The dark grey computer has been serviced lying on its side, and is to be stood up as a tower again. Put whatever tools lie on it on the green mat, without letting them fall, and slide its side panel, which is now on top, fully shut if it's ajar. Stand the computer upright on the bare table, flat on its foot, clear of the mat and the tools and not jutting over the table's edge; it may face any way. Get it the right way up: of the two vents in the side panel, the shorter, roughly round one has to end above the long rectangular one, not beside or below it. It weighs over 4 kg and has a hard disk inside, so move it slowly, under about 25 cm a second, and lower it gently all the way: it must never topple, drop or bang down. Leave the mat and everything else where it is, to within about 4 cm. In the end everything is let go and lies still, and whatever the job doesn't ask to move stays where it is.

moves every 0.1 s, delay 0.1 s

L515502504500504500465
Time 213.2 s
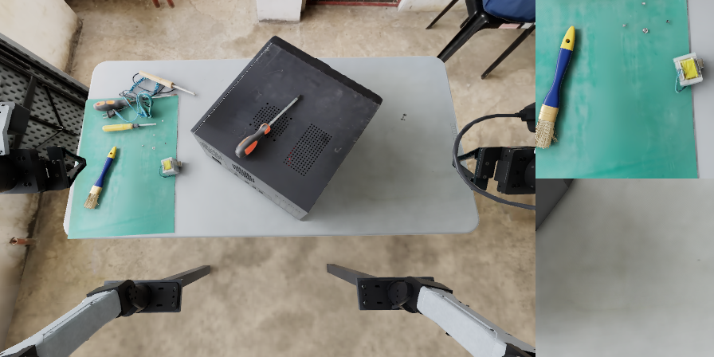C575 R598601281501588547600499501098 L405606284502589545600498500098

L529504507500507500465
L541506510500510500481
L528504507500506500500
L526503508501504500500
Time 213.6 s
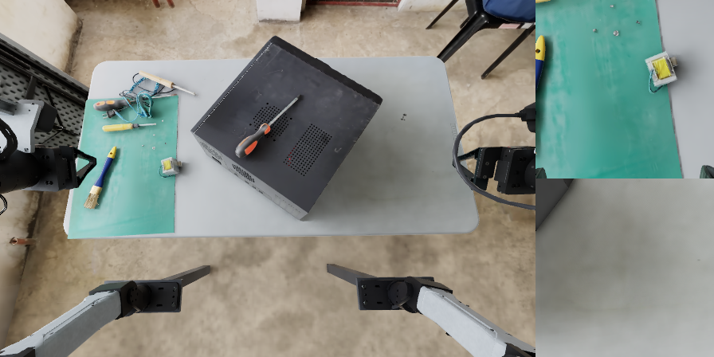C575 R598601281501588547600499501098 L415607285507589544599498489064

L529504510501505500500
L538507512500508500500
L528506510500505500500
L527506510500504500500
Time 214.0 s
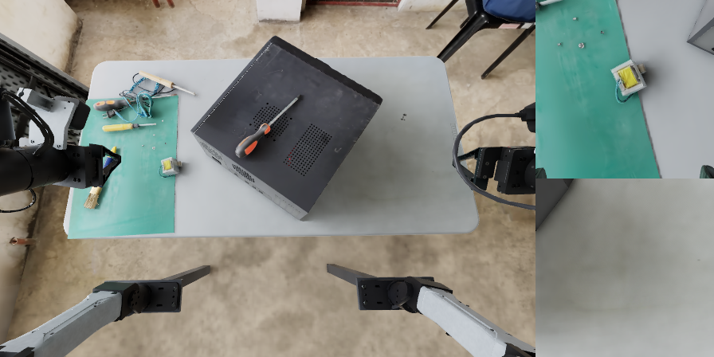C575 R598601281501588547600499501098 L426608288511589544598498479064

L530505510501505500500
L539505512501508500500
L528504510501505500500
L527504511501505500500
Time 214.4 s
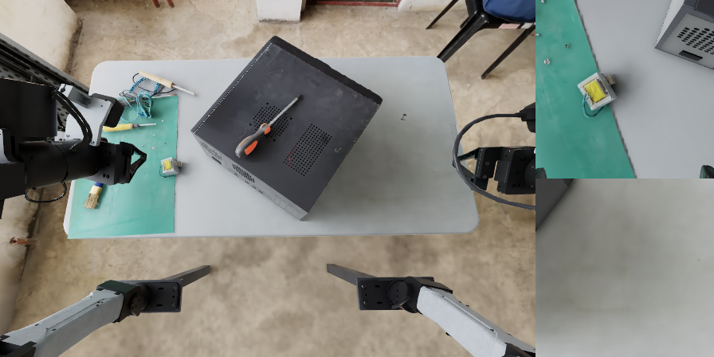C575 R598601281501588547600499501098 L436611290516589542596497471064

L531502512502506500500
L540502513502509500500
L530499512502506500500
L529496513503505500500
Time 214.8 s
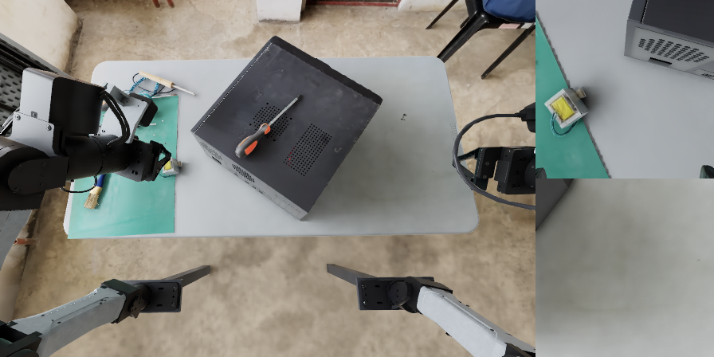C575 R598601281501588547600499501098 L447614292519590539592497462064

L532495513504506499500
L541497514504509499500
L530498511503506499500
L530499512503506499500
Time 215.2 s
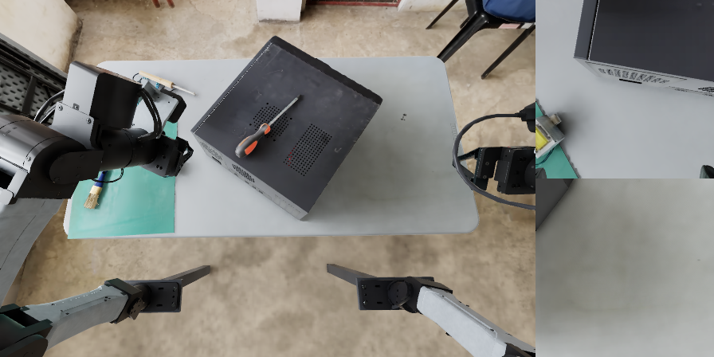C575 R598601281501588547600499501098 L456614295522590538589497455064

L533497512503507499500
L543497514503509499500
L533498511503507499500
L532500510502507499500
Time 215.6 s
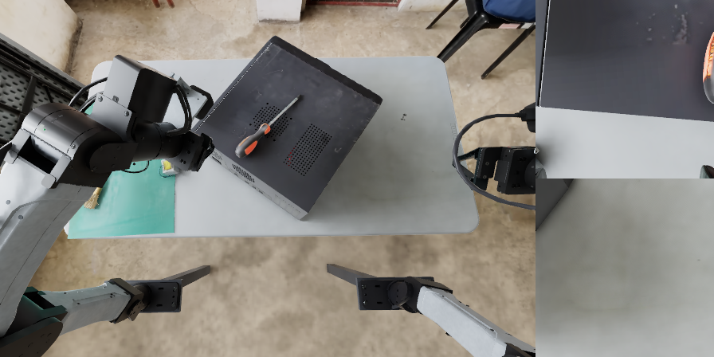C575 R598601281501588547600499501098 L467616298526589537585497447064

L534499510502508499500
L541498512502510499500
L534500509502509500500
L528501507501508500500
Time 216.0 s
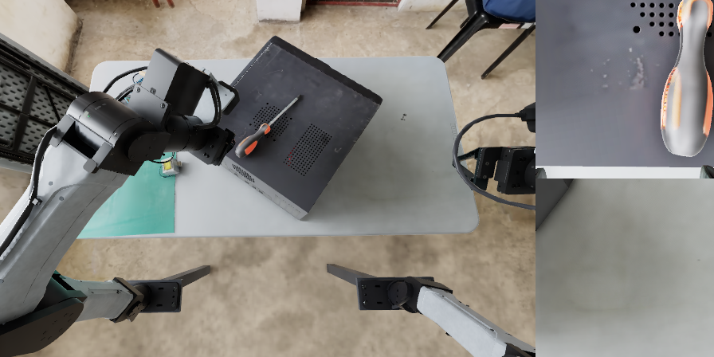C575 R598601281501588547600499501098 L479617301529589536580498440064

L523499505502507500500
L523497505502507499500
L521499503501507500500
L518499503501506500500
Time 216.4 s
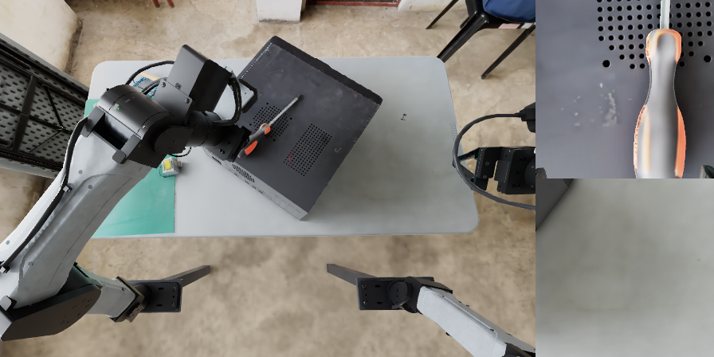C575 R598601281501588547600499501098 L485618303531588535577499436064

L516499502500506500500
L514500500499505500500
L513500499499505500500
L512502498499505500500
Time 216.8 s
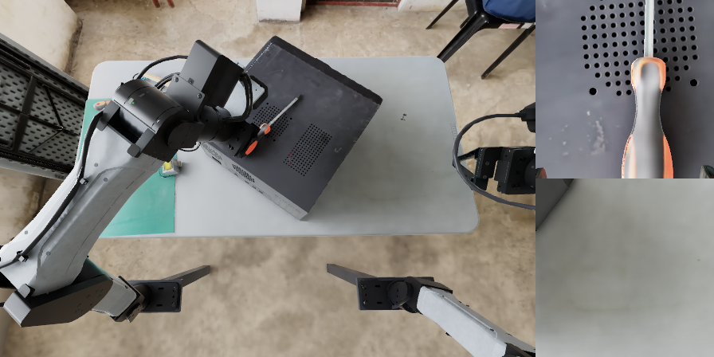C575 R598601281501588547600499501098 L489618305532588535575499433064

L512502497499505500500
L510501497499505500500
L508500497499504500500
L506500497499503500500
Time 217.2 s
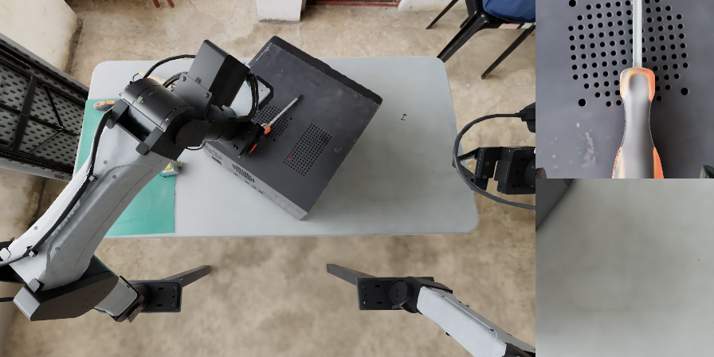C575 R598601281501588547600499501098 L491618306533588535573499432064

L505500496499503500500
L504500496499503500500
L504500496499503500500
L504500497
L502501498
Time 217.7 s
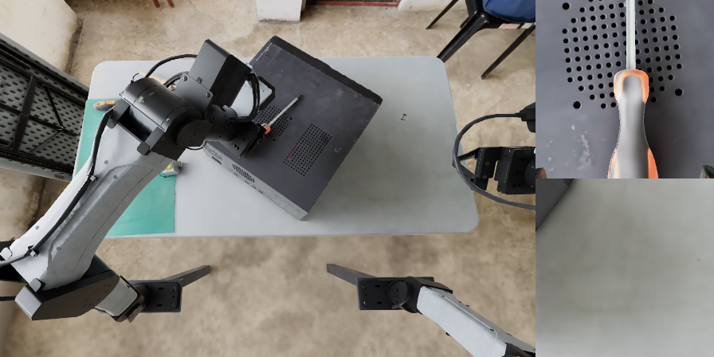C575 R598601281501588547600499501098 L492618305534588534572499431064

hold
hold
hold
hold
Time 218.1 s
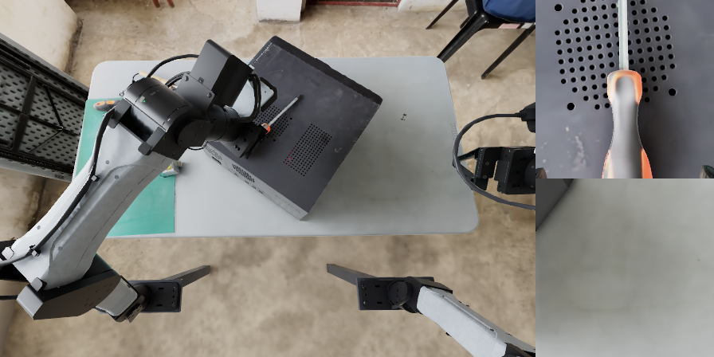C575 R598601281501588547600499501098 L493618305535588533571498430064

L500512500
L500522499
L500520499
L502510501503499498500
L505497504506499495500
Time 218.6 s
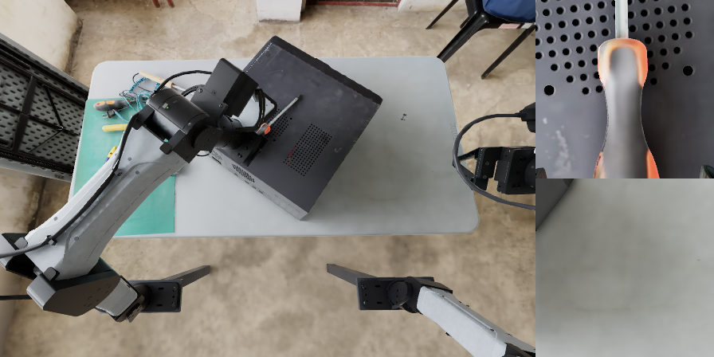C575 R598601281501588547600499501098 L492629304530591527571498430064

L504497504506499495500
L503497504506499496500
L503495505506499496500
L503493504506499496500
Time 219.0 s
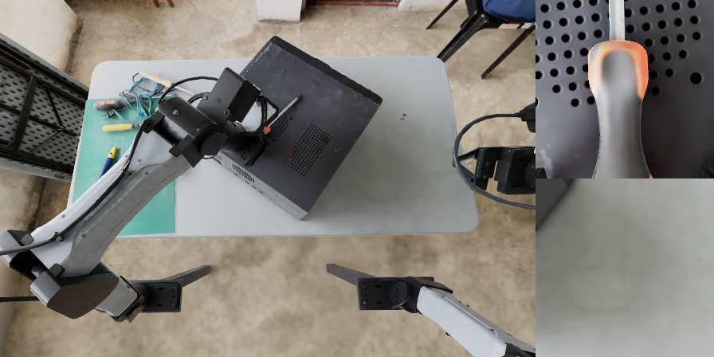C575 R598601281501588547600499501098 L493634304531591528571498429064

L502491504505499496500
L502493503504498497500
L502496503503498497500
L502498504503498498500
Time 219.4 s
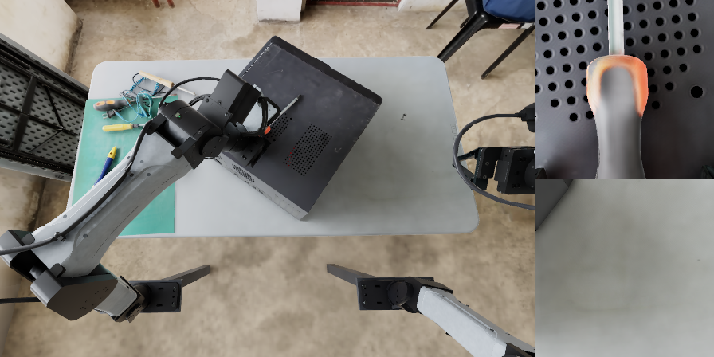C575 R598601281501588547600499501098 L494634305532590530571498429064

L501499503503499498500
L500499502502499498500
hold
L499499499501498499494
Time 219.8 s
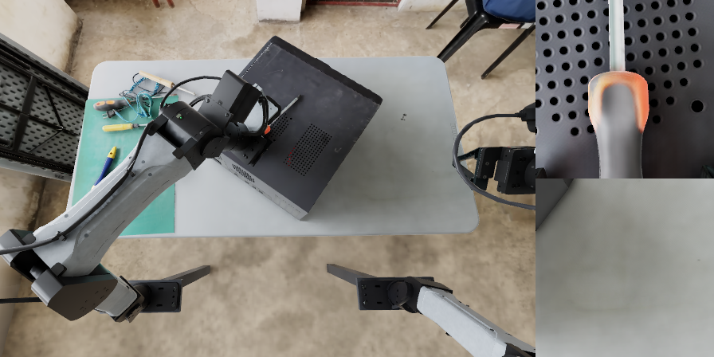C575 R598601281501588547600499501098 L495634306534589532571498429064

L498499499501498500494
L498499498500499500488
L498499498500499500488
L498499498500499500488
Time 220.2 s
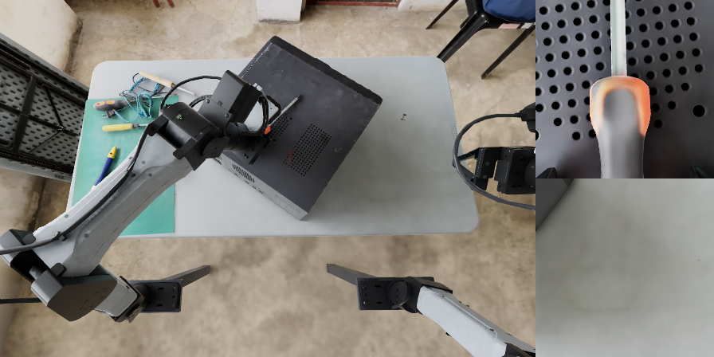C575 R598601281501588547600499501098 L495634307534588533571499429052

L498499498500499500488
L498499498499499500488
L499499499499499500488
L499499499499500500488
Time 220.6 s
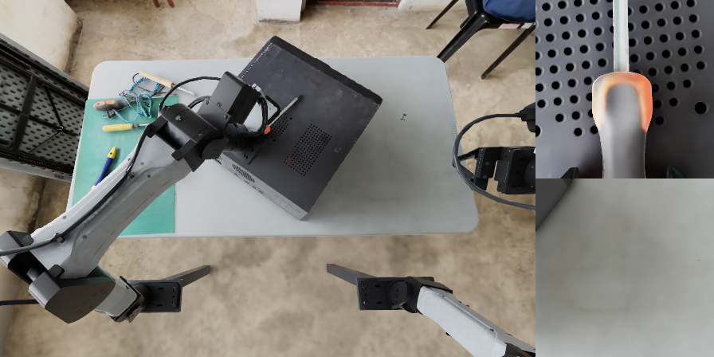C575 R598601281501588547600499501098 L495634307534588533571499430035

L500499499500500500488
L500499499500500500488
L500499499500500500494
L500499499500500500494
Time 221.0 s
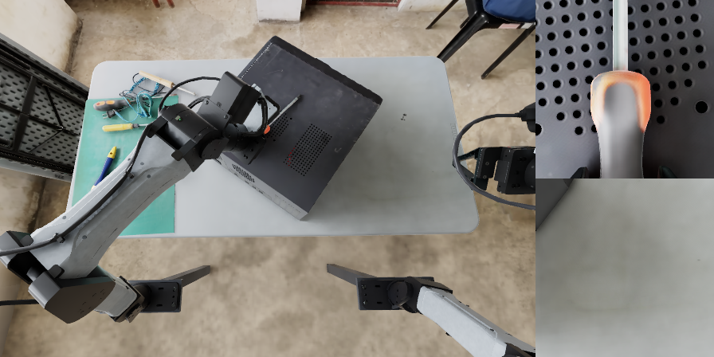C575 R598601281501588547600499501098 L495634307534588533572499430029

L500499499500500500494
L500499499500500500504
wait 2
L497488498
L494477496
L492466496
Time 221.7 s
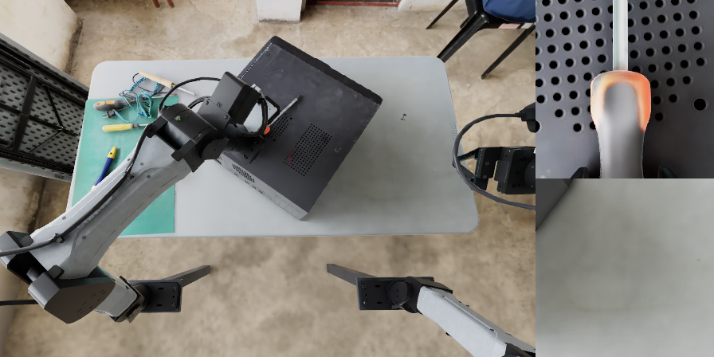C575 R598601281501588547600499501098 L494634306533589532572499430029

L492457498
L496465502503500498500
L497479503502500498500
L498492504
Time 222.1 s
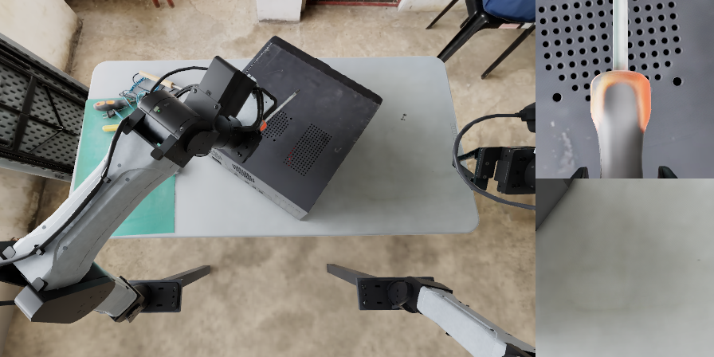C575 R598601281501588547600499501098 L492624303533589532572498430029

L499495506
L501494508503500498500
L502493510504500497500
L503493509504501497500
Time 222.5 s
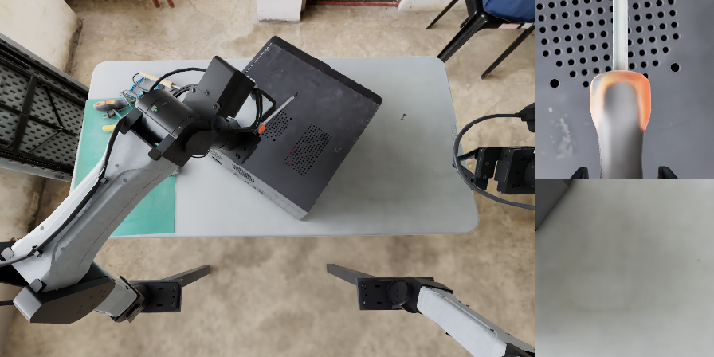C575 R598601281501588547600499501098 L492624302531590530572498430029

L504493508504501497500
L503494507504501498500
L501495506503500498500
L500496505
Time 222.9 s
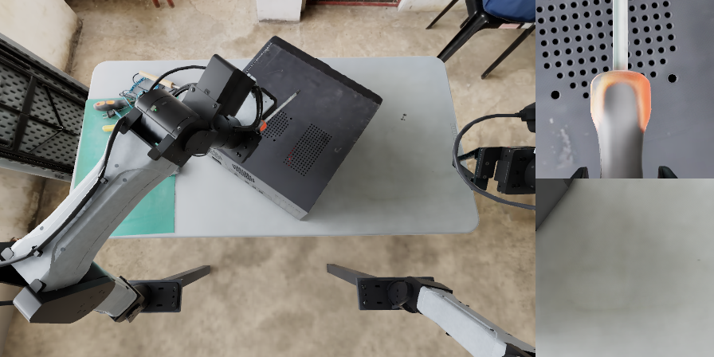C575 R598601281501588547600499501098 L493623303533589531571498430029

L499497503
hold
hold
hold
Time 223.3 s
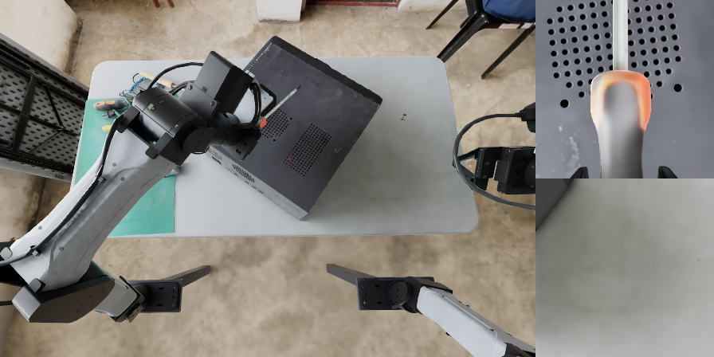C575 R598601281501588547600499501098 L493623305534588533571498430029

hold
R493502499500495500460 L485501495500496500500
R487504499500490500460 L471502492500492500500
R481506498500485501460 L457503488500488500500
R483504499501487501460 L466499492501489500500
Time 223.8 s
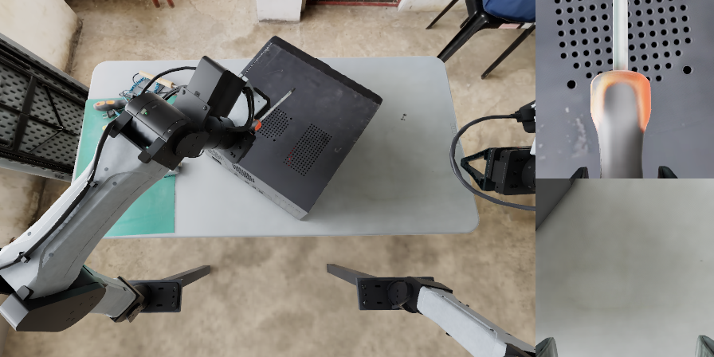C575 R597602281500589546600498504059 L490623303534588533572498431029

R482502498502486501460 L467500494501488499500
R479502498503484501471 L466504495501487500500
R476503497503482501486 L456511492500484501500
R481501498502485501500 L465508495500487502500
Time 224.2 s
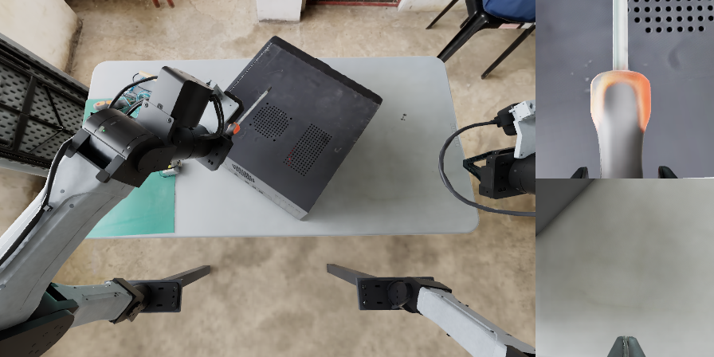C575 R592604281493589545598499519000 L477622300531587537579497439029

R481501498502485502500 L466505495501487501500
R480502498502484502500 L464505494501486501500
R476504497502482502500 L455510490499484501500
R480503497502485502500 L464508493499487502500
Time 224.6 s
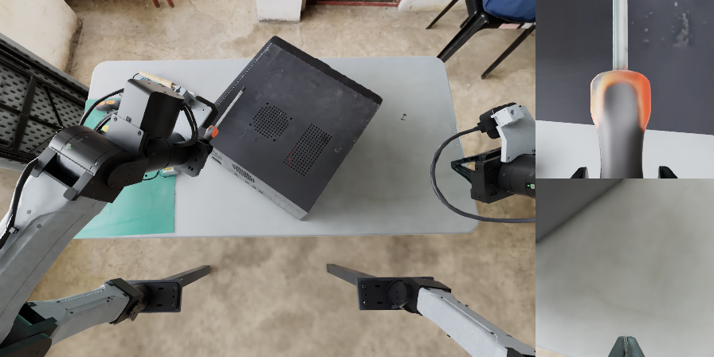C575 R588605281486589544595499532000 L466622297527587541586497449029

R480502497502485502500 L465507494500487501500
R479502497502484502500 L463509492500487501500
R475503497502482502500 L454513489499485502500
R481503497502486502500 L464509492499488502500
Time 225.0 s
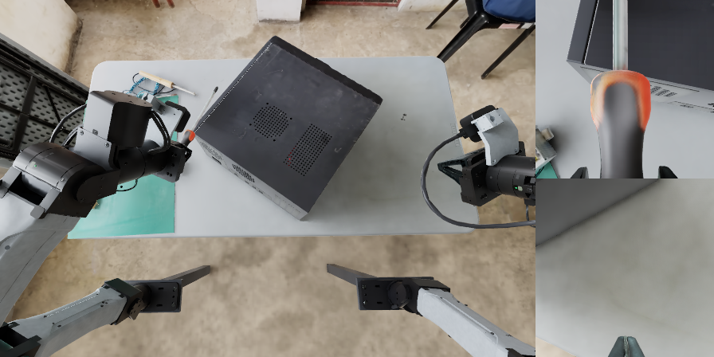C575 R583607280479589541589500545000 L455623295523586545591497459029

R481503497502485502500 L466510493499488502500
R479504497502484502500 L464515491498487502500
R475505496501481502500 L456521488497484502500
R474506496501480503500 L454523487497484502500
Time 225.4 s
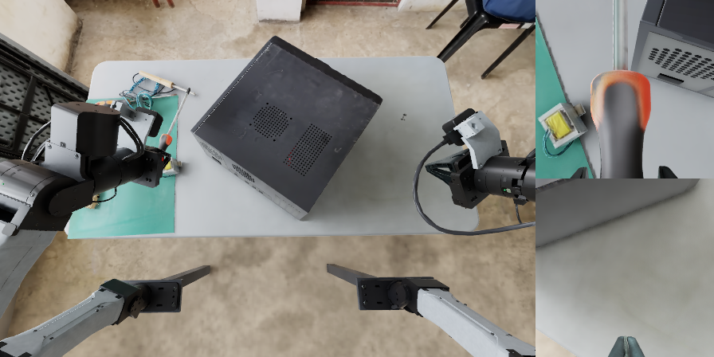C575 R578608280474588539582499557000 L444624293517586548595497470029

R474506496500480503500 L457524489498484501500
R474508497500480503500 L459528490498485501500
R480506497500485502500 L473522493498490501500
R481506497500485502500 L473523494498490501500
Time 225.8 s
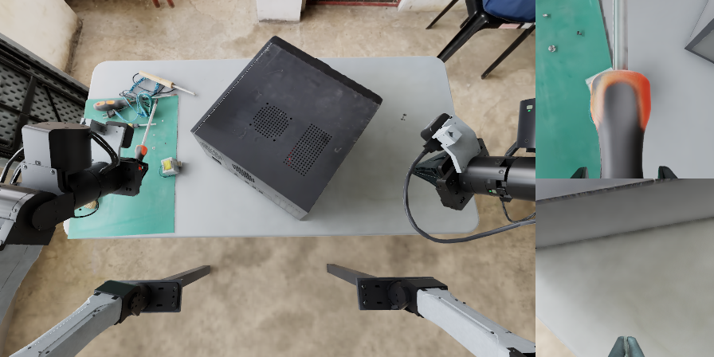C575 R572609280467588535572499570000 L431628289510586549599497484029

R480506497500484503500 L471524494498489501500
R476508496499482503500 L463530491497487501500
R480507496499486503500 L474524492497491501500
R480506496499485503500 L477525493498493501500
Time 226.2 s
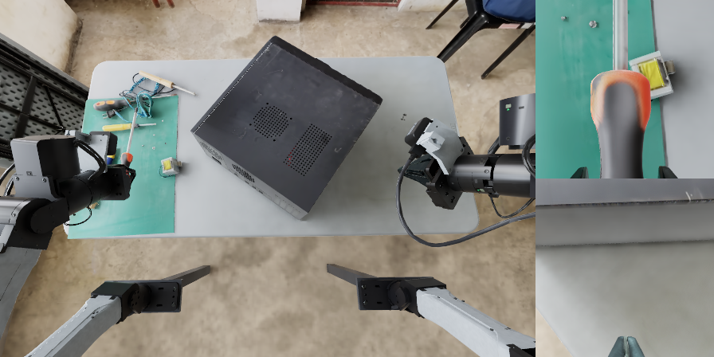C575 R567611280462587530560499580000 L420635287503587549600498498029

R478506495499483503500 L476528493499493501500
R476507495499481503500 L470534491498491501500
R474507495499480503500 L474540492498492501500
R473506494499479503500 L480543496499495501500
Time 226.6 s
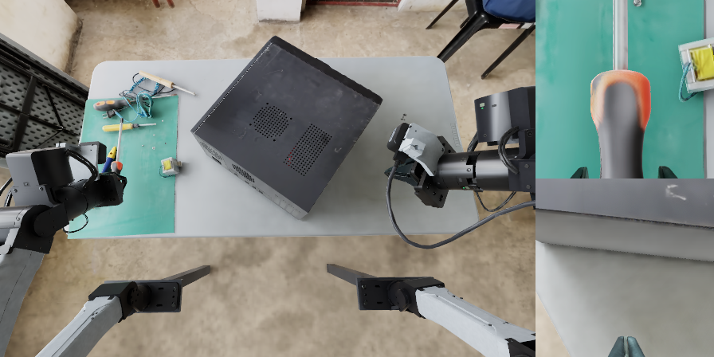C575 R562613280457587523547499588000 L411643284498588548600498508029

R475505494500481503500 L486541497499497500500
R474503495500480503500 L487542499500498500500
R474502495500479504500 L488543501501498500500
R475501495500480504500 L490543501
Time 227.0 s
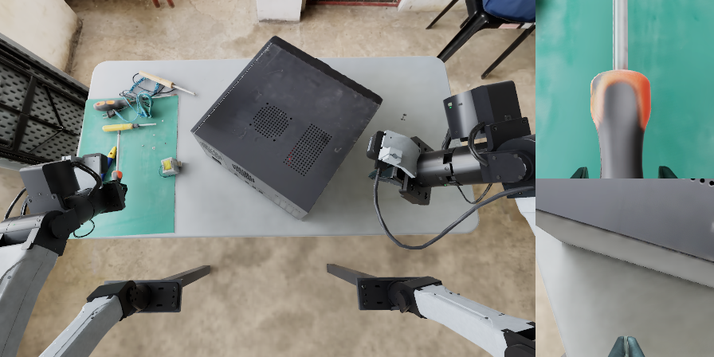C575 R555616280454588515530500596000 L406655282495588547599498513029

R473503493499478504500 L492542501499499500500
R470503491499476504500 L493539502
R466503490499473504500 L496535502
R466505489499472504500 L498532500
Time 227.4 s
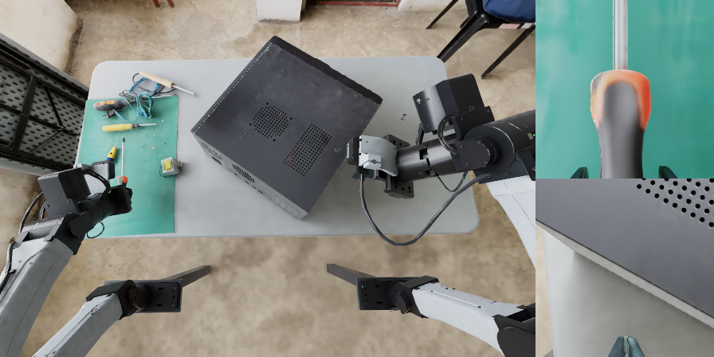C575 R547619280451587505508499600000 L403666282494588547599498515029

R467505489498472503500 L500528500
R468505488498472503500 L500527500
R470504488498473503500 L500522498
R475504486497476503500 L501516496
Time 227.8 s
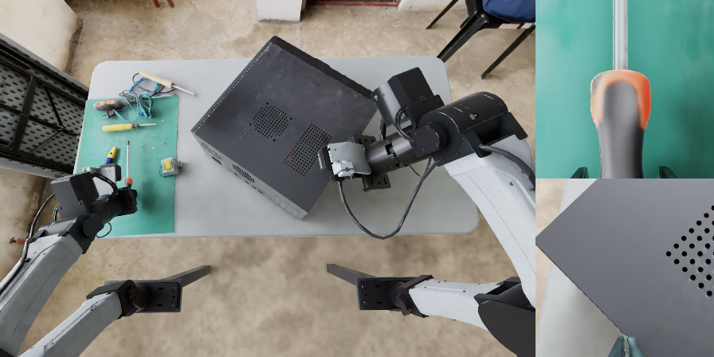C575 R538621281450587495484497599000 L403672283494588548599499514029

R480502486496480503500 L501511496
R488500487496486503500 L501511494
R490499487495488502500 L502512492497499499500
R490499488495489502500 L502513491496499499500
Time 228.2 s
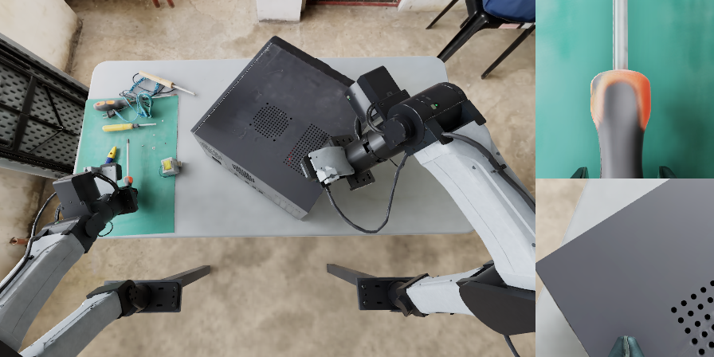C575 R530624281452586485463495593000 L402673284494586550599499514029

R489499488495490502500 L502511492496499499500
R489501487494490501500 L501507495
R491501487494491501500 L500503497
R490500488494491501500 L500502498
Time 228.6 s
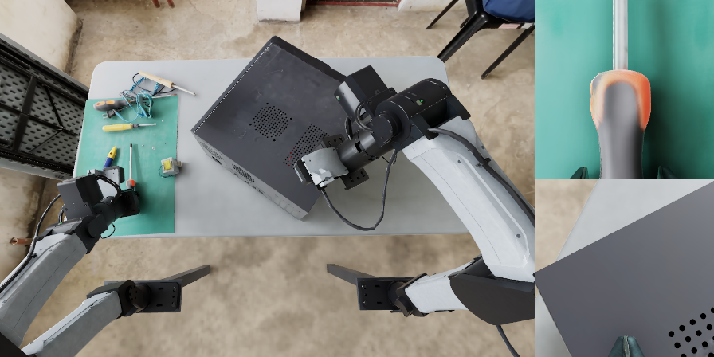C575 R527624281453586481455495589000 L403676283494588547599499514029

R492500488494492501500
R495499488494494501500
R498498488494496501500
R499497488494498501500
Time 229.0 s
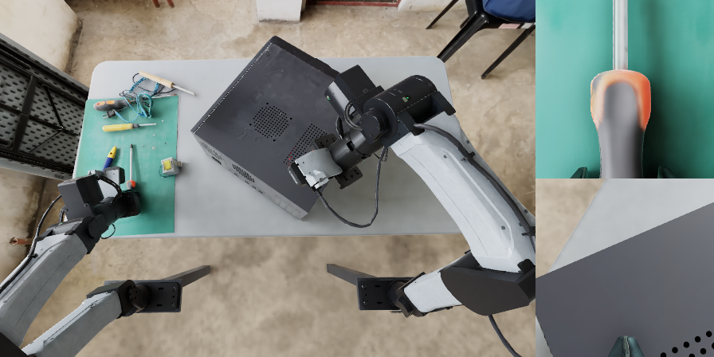C575 R525625281454586479449494586000 L403676282495588547599498515029

R499497489494498501500
R499497489494499500500
R499498491495499500500
R499499493496499500500
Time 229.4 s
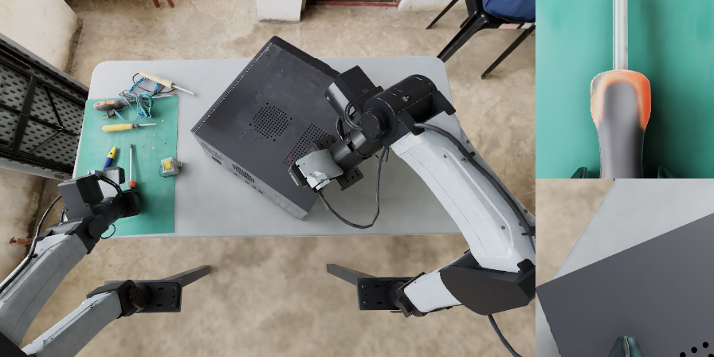C575 R525624279454586476448496586000 L403676282495588547599498515029

R500500496
hold
hold
hold
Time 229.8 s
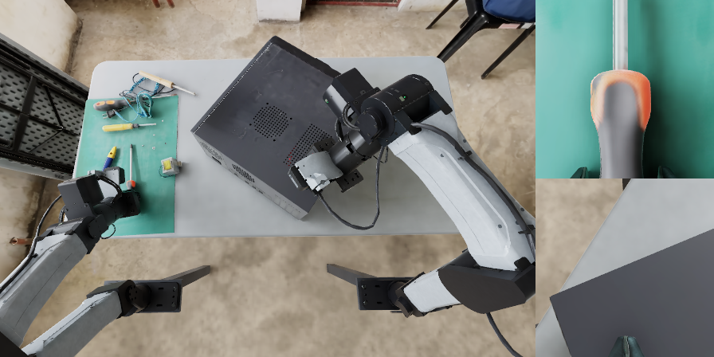C575 R525624278454585473448499585000 L403676282495588547599498515029

hold
L500500500500500500525
L500500500500500500525
L500500500500500500516
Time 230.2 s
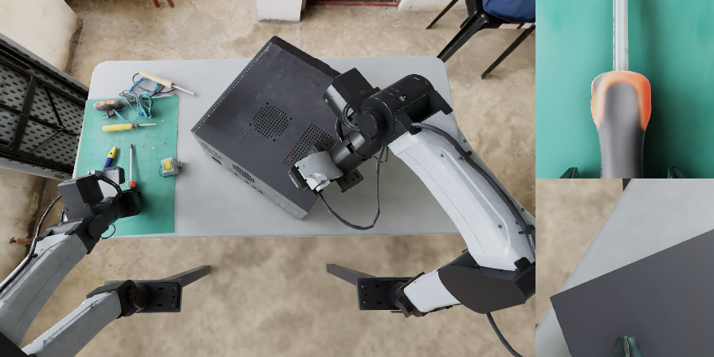C575 R525624278454585473448499585000 L403676282494588547599498515045

hold
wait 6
R501506503501499500500 L500485499
R502511505501498500500 L500470499
R503512505 L500467501
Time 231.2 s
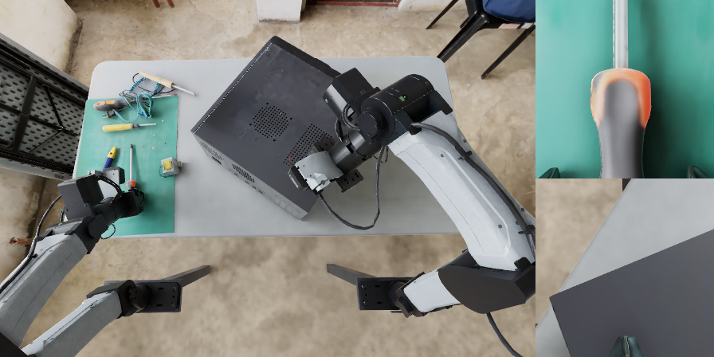C575 R525624278454585473447498585000 L403676282495589546599498515053

R504517504499496499500 L501458503502501500500
R506520504499496499500 L503459498501501498500
R506517504499497499500 L503470495
R506519503499498498500 L508472497503501494494
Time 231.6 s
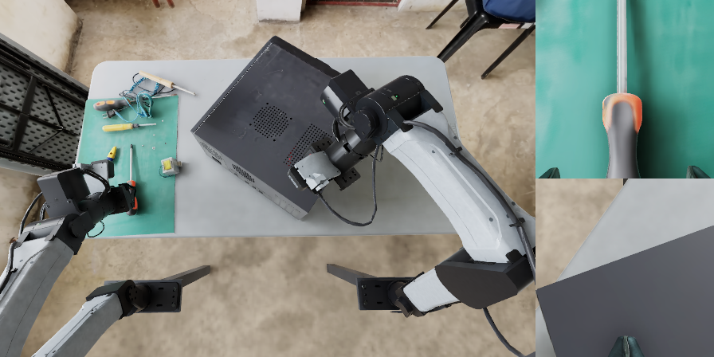C575 R525628279455585472444497583000 L403664284494587550599498515053

R506519503500499497500 L512476497506501490494
R507521501499499495500 L517474499511501485488
R509521501499500493500 L520470504516501482488
R509520500498499492500 L523471506518501480490
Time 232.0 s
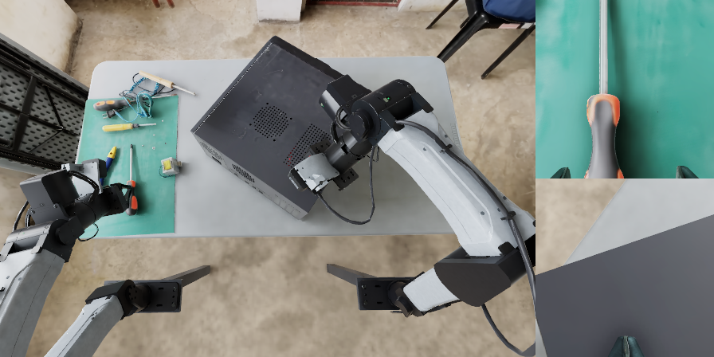C575 R525631280456585471443499582000 L405657283501583555598489514041

R509519497497499492500 L525475505518502479500
R509521494495499491500 L525477506518502478500
R510524491493498490500 L524474508520502478500
R511526489492498489500 L524471510521502478500
